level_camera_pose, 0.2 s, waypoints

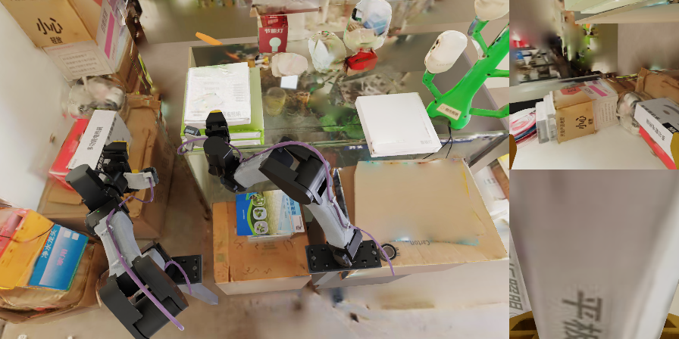R -132 726 577, -8 -2 100, -2 -100 -2, 34. L -372 723 427, 6 36 93, -1 93 -36, 92. Camera 896, -2 88 47, 100 2 0
R467682394492498600498400498034 L407681357506536593499593464092

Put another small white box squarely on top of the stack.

R467684394493500600499400500000 L407681357506536593499593464093
